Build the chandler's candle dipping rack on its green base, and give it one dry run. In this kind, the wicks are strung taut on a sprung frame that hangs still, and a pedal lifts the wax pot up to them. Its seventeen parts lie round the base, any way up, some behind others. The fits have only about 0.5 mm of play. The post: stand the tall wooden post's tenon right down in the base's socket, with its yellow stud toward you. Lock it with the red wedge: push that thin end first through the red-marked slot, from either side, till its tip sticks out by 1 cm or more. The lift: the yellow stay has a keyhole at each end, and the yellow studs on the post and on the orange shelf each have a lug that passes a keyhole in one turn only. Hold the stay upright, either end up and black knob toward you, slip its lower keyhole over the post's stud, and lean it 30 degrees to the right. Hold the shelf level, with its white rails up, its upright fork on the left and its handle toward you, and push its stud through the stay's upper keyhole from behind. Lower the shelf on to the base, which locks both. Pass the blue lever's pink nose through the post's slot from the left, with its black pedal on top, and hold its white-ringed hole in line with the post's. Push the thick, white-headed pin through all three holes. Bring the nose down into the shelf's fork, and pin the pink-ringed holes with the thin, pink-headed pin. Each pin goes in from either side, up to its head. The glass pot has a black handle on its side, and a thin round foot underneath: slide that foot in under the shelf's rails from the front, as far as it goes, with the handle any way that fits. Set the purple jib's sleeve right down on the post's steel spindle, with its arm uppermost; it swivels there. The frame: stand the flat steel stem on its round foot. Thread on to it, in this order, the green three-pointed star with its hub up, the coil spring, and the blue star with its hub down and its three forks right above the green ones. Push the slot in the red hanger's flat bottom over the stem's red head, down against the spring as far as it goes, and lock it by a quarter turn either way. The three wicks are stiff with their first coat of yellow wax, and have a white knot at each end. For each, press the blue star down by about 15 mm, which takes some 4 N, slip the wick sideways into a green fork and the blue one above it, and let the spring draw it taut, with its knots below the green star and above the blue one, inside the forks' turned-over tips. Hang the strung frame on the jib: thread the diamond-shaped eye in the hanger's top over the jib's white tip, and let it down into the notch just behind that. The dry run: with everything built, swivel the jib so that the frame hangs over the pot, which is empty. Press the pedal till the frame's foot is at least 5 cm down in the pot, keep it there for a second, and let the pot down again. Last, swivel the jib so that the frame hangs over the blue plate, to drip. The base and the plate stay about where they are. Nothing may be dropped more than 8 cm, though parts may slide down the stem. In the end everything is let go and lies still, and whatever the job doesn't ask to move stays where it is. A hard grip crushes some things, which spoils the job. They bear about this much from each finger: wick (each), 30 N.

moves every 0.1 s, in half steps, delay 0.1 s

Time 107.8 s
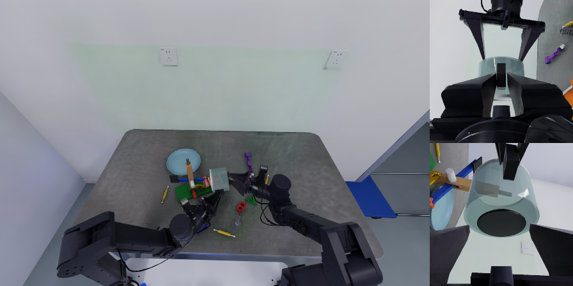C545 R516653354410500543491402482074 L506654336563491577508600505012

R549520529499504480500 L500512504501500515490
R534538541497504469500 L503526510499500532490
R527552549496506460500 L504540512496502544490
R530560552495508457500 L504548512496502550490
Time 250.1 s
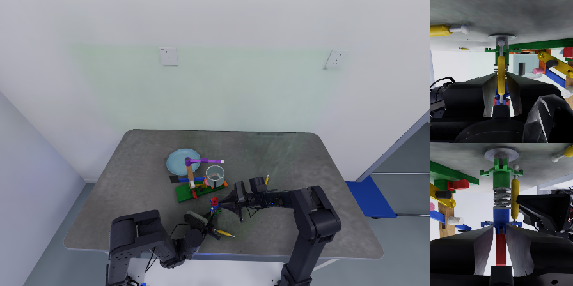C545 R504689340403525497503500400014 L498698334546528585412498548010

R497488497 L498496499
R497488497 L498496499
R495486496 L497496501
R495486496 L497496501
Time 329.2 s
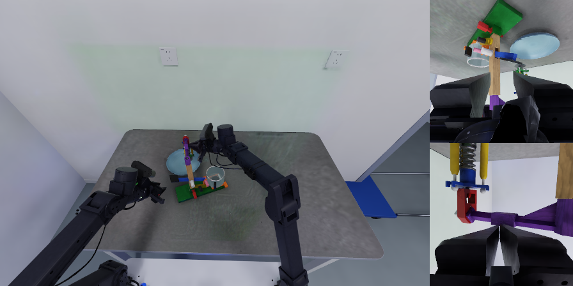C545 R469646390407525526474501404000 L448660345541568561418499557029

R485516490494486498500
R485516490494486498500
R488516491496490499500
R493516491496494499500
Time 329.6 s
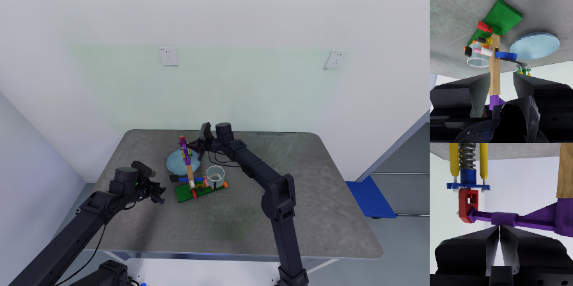C545 R467646390405525520480501402000 L448660345541568561418499557029

R495514492494496498500
R495516492494496498500
R495516492494496498500
R494516493
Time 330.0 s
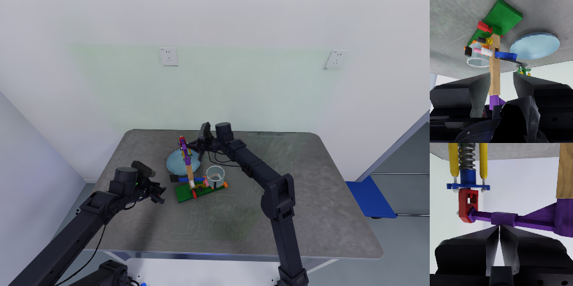C545 R467646389405525519481501402000 L448660345541568561418499557029

R496514494
R498510495
R497502497
hold
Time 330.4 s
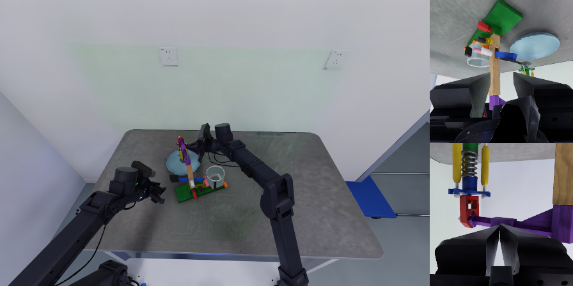C545 R466648389405526517482499402000 L448660345541568561418499557029

R511500504
R524500509
R537500514500500500540
R544498519502502501540
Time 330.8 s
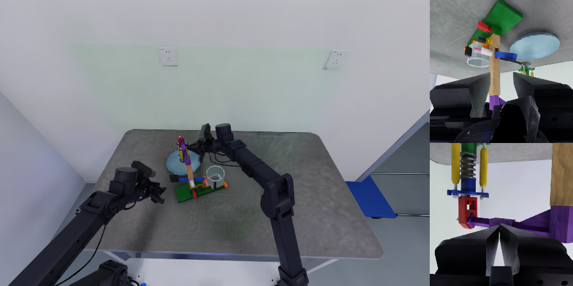C545 R467648388405526516483498401000 L448660345541568561418499557029

R540496519502504501531
R525494512502502501511
R521494508
R521494508
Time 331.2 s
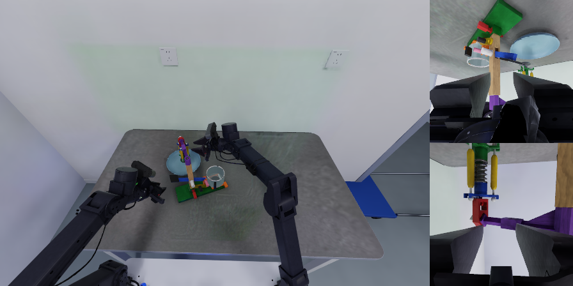C545 R473649391405526517482498402039 L448660345541568561418499557029

R524492511
R523492513
R522492510
R522492510
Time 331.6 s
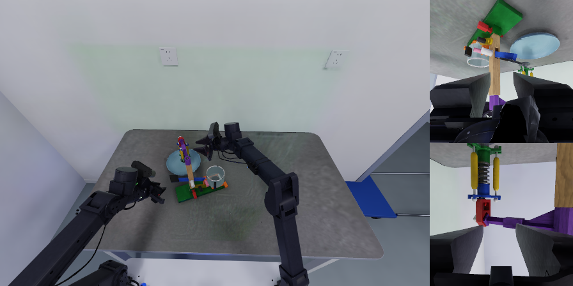C545 R476649392405526516483498402039 L448660345541568561418499557029

R518492509
R512492507
R511492506
R509492505
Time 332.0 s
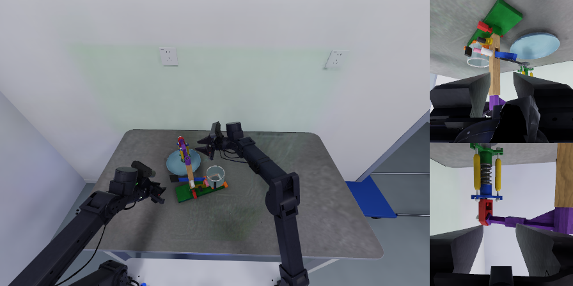C545 R478649393405526516483498401039 L448660345541568561418499557029

R507492505
R507492505
R507492505
R507492505
R505494504
R503498503
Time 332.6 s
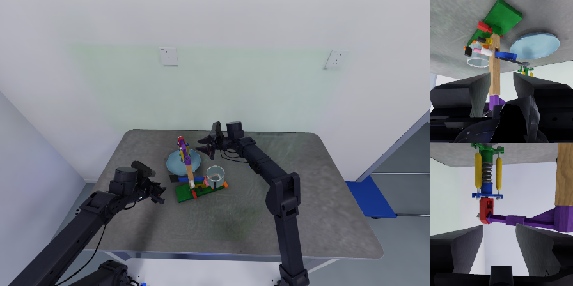C545 R478648393405526516483498402039 L448660345541568561418499557029

hold
hold
hold
hold
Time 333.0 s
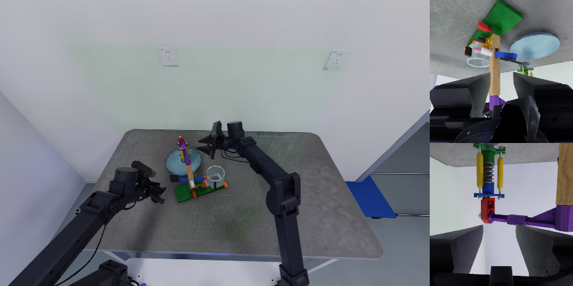C545 R479648393405526517482498402039 L448660345541568561418499557029

hold
hold
hold
hold
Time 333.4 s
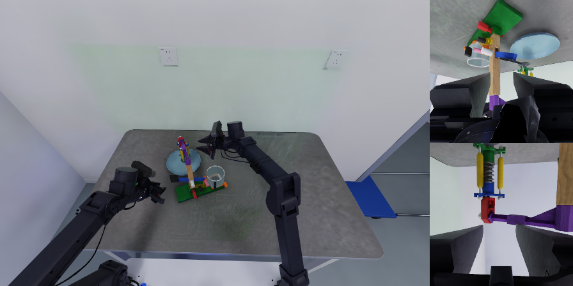C545 R479648393405526517482499402039 L448660345541568561418499557029

hold
hold
hold
hold
